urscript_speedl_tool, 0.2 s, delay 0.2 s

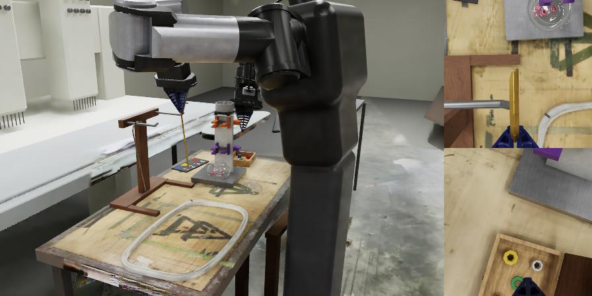R 78 365 1388, -6 86 -51, -100 -8 -1, 0. L -117 233 1112, 14 94 32, 92 -1 -39, 5. Camera 497, 0 30 95, 100 0 0

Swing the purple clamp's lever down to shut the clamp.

speedl(in_tool([0.009, -0.001, 0.003, -0.03, 0.08, 0.08]), a=5) # right
rq_move(255) # right
speedl(in_tool([0.006, 0.038, 0.001, 0.00, 0.00, 0.00]), a=5) # left
rq_move(255) # left
